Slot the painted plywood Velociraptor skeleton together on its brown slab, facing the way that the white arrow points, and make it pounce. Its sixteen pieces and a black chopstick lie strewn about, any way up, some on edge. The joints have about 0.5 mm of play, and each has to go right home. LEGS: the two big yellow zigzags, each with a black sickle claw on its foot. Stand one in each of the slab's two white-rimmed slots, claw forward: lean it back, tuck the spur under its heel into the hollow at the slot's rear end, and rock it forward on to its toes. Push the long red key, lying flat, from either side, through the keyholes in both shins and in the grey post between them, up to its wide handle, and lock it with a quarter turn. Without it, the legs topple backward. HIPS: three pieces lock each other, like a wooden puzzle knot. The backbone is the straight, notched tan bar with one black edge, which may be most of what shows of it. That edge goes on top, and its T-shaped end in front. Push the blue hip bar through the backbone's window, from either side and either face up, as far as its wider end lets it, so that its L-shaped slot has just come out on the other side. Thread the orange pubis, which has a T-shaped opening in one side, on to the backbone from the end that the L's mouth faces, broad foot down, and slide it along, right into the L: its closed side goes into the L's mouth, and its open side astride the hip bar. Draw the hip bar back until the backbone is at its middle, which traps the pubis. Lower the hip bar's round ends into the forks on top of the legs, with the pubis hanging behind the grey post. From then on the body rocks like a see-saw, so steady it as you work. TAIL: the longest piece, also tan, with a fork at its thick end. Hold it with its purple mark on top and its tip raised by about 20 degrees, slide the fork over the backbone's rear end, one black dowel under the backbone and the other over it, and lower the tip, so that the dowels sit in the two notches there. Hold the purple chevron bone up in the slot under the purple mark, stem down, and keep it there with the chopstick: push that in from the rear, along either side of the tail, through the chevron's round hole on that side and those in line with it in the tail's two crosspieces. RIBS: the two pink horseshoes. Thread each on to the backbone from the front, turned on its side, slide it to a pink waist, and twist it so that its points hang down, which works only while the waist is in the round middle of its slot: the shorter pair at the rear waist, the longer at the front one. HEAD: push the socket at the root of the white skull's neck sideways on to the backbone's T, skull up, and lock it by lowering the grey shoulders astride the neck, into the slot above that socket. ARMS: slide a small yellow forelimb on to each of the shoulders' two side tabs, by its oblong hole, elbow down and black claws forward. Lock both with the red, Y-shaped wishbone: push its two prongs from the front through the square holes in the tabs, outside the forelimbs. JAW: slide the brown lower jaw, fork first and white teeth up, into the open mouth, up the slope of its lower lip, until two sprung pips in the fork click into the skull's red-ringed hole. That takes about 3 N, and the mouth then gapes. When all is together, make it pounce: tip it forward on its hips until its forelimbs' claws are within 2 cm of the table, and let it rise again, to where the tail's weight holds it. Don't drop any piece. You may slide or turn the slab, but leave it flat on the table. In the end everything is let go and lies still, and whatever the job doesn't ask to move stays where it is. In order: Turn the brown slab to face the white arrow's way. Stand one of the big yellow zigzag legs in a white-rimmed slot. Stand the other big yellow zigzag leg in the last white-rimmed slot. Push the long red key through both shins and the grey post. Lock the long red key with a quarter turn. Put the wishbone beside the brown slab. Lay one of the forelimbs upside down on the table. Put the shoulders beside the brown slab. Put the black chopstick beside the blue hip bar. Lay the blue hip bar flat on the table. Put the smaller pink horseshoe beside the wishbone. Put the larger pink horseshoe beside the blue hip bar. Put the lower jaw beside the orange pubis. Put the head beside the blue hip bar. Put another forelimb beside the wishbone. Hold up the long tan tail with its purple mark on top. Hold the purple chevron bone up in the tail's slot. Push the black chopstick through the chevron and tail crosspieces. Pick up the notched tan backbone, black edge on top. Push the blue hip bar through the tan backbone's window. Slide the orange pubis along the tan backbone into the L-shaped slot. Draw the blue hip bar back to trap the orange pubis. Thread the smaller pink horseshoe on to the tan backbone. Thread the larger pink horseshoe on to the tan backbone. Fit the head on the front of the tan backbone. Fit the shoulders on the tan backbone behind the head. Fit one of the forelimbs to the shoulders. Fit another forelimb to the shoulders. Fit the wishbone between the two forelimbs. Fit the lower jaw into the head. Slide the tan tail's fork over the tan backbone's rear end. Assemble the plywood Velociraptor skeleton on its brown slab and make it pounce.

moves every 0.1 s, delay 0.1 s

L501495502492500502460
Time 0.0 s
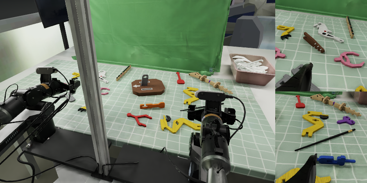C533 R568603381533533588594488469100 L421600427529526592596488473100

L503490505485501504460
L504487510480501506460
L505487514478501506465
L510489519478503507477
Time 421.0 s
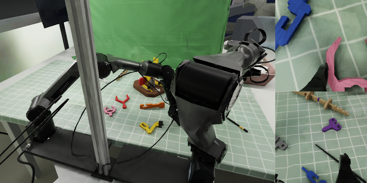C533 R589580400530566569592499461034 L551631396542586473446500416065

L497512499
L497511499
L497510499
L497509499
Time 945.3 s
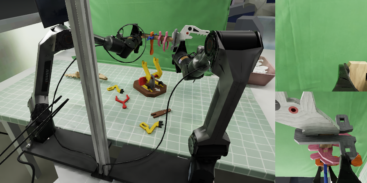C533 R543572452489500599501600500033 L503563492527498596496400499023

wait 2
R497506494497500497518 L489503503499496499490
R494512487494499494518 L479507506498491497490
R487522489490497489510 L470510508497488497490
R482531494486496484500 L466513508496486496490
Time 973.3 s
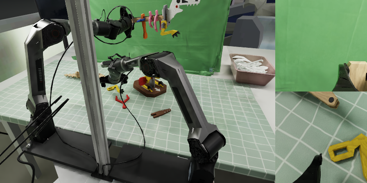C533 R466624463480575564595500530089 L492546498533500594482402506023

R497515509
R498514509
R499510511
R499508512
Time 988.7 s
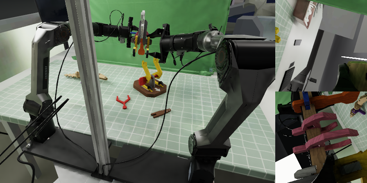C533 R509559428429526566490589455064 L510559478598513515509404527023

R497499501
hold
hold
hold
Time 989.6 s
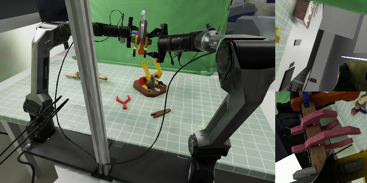C533 R507558428430526566490588454064 L510559478598513515509404527023

R497500500
R498500499
R498500499
R498500499
R498500499
R498500499
R498500499
hold
R500500500
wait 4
R501499498
R502499497501500500490
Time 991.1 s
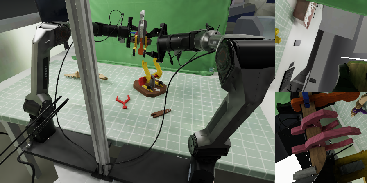C533 R506558429430526566489588454064 L509559478598513515509404527023

R502499498
R501500498
R501500498
R501500498
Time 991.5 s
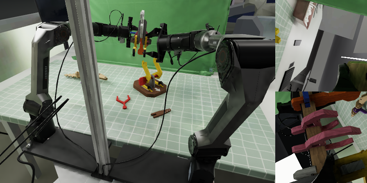C533 R506558429430526566489588454064 L510559478598513515509404527023

R501500498
R501500498
R501500498
R501500498
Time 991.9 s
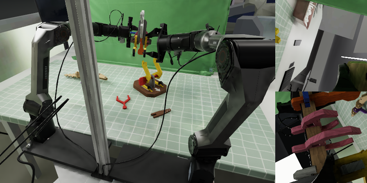C533 R506558429429526566489588454064 L510559478598513515509404527023

hold
hold
hold
R501499500500500500520
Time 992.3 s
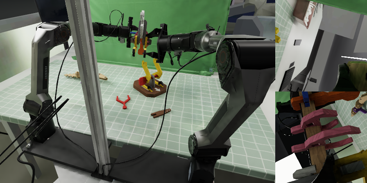C533 R507558428429526566489588455064 L510559478598513515509404527023

R501499500500500500520
R500500500500500500516
hold
hold
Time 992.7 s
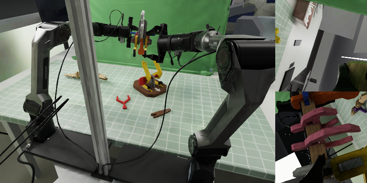C533 R506558428429525566490588455082 L510559478598513515509404527023

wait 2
R506498496
R511497491
R512497488
R507499490
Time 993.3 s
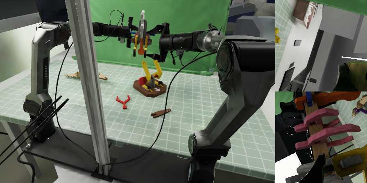C533 R509557427430525567489589456082 L510559478598513515509404527023

R505500492
R505500493
R506500493
R506500492
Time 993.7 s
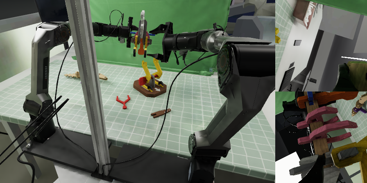C533 R511556424430525567489589456082 L510559478598513515509404527023

R506500492
R506501492
R504501494
R502502496
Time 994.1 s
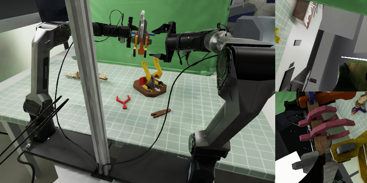C533 R513555422430525567489589456082 L510559478598513515509404527023

R500502498
R500502499
R500502499
R500502499
R500502499
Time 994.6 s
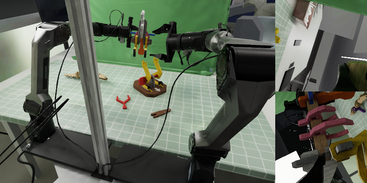C533 R514555422430525566489589455082 L510559478598513515509404527023

hold
hold
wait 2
L488495507498496499490
L476489515496491499490
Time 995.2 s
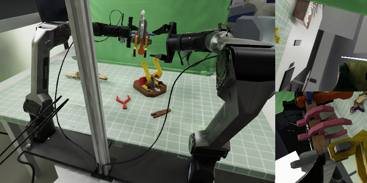C533 R514556421429525566489588455082 L510559478598513515509404528023

L476489514496492499490
R503502502501501497500 L471484516496490498490
R505505503501503494500 L468483517496488498490
R505504504502503495500 L473487513497490498490
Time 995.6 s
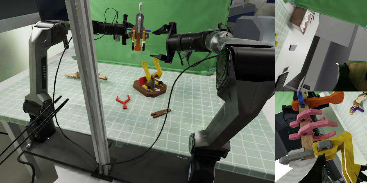C533 R514556421430526566490589455082 L502556482597513523505406533023

R498511514504505490500 L471486514497489498490
R491517525505507486500 L468485514496489497490
R490518525505506487500 L472486512496490497490
R491525526503506485500 L470485512496489497490
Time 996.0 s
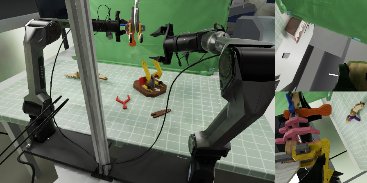C533 R512559425435531570498591458082 L493553487594512532499407537023

R489530526503506484500 L469484512496489497490
R488529523503505484500 L471485511497490497490
R489533520503504483500 L480489507498493498490
R489538517502503483500 L490494503500496499490
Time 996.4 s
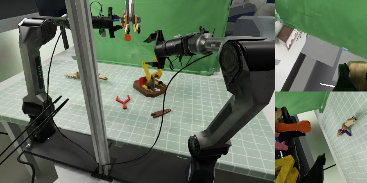C533 R508568431443538573510591460082 L485549491590511541492409541023

R489540514501502483500 L495497501
R489542511500501482463 L497498500
R488543509500501481463 L497497500
R490538507501501483476 L497496500
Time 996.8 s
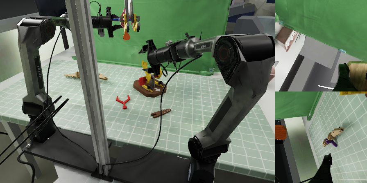C533 R504580434451547574525588460059 L483549491590511542491409542023

R490539504502500481495 L497496501
R490542502502499480500 L498497501
R493534502502499484500
R493536499502499482500
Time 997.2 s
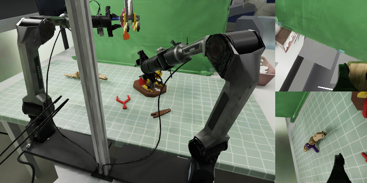C533 R500592435460555573542582461045 L483548491589510544491409541023

R492538497503497479500
R492541495504497476500
R492541493504495475500
R493537492505495475500
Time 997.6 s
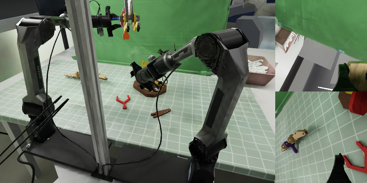C533 R497604433469561573560572465045 L483548491589510544491409540023

R494534492506495476500
R494530491508494476500
R494527490508494477500
R493523490510492477500
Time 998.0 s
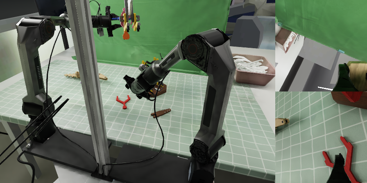C533 R495615429479564574577557473045 L483548491589510544491409540023

R493521490510492477500
R493518489511491477500
R492515489512490477500
R491512488513490478500
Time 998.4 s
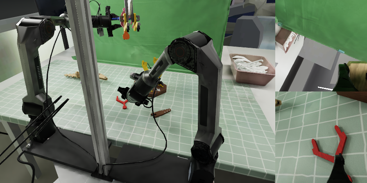C533 R492622425487561578591539485045 L483548491589510544491409540023

R491510488513489479500
R491508488513489481500
R491505490512490483500
R492503492511492486500
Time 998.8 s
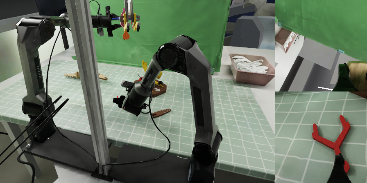C533 R489626421489554583598521499045 L483548491589510544491409540023

R495501496508495490500
R496500496507496492500
R496500495507495492500
R495500494508494491500
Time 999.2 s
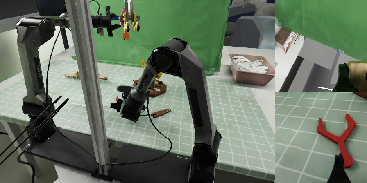C533 R487626419489550586599512506045 L483548491589510544491409540023

R495501494508494491500
R494500494508494491500
R496500496506496493500
R498499498504497495500
